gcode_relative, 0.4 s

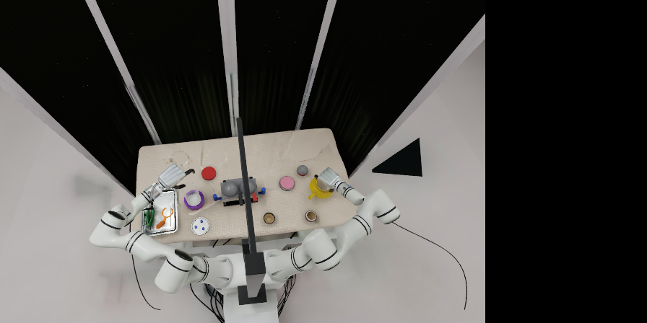R 399 -430 92, 4 7 -100, 81 58 7, 81, tips -21 74 137, -33 141 151, -43 76 115, -55 77 96, -72 81 90. L 424 243 245, 12 -60 -79, 49 -66 57, 71, tips 14 75 134, 30 132 155, 28 82 89, 43 83 79, 60 85 70. Camera -151 24 1340, 51 -3 -86, -9 -100 -2

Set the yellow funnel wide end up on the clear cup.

T1 G91 G1 X8.9 Y85.8 Z48.2 A19.0 B-9.9 C-0.4 S64.2
T2 G91 G1 X-18.1 Y-99.1 Z27.6 A-20.1 B-2.0 C-3.0 S42.2
T2 M100 (thumb) -2.2 7.2 -8.7
T2 M100 (index) 0.9 -13.7 -1.4
